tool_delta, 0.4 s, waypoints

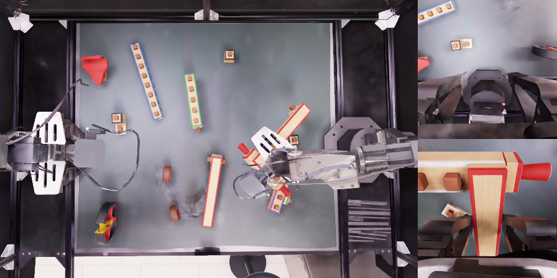R 171 694 9, 2 99 15, -70 -9 70, 31. L -285 579 -4, 3 100 -1, 0 -1 -100, 54. Camera 846, 1 100 4, 100 -1 0

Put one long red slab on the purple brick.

R535459498488501446469 L504498505501497499500
